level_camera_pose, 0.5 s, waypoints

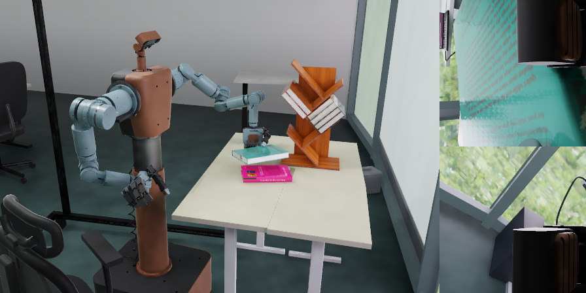R -236 729 1422, 74 62 -25, 34 -1 94, 127, tips -78 -48 122, -117 -191 104, -92 -204 99, -14 -82 62, 5 -92 53. L 228 779 2075, 19 3 -98, -37 93 -5, 21, tips -66 84 95, -74 119 110, -51 130 109, -12 83 62, 8 92 53. Camera 856, 0 34 94, 100 0 0
R441682605574562475534499594127t500500500i500500500m500500500r500500500l500500500 L557695769519503402463593495021t500500500i500500500m500500500r500500500l500500500

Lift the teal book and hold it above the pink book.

R441682605574562474534499594125i501502501m501502501 L556695773514502401463593497013i500501500r500500499
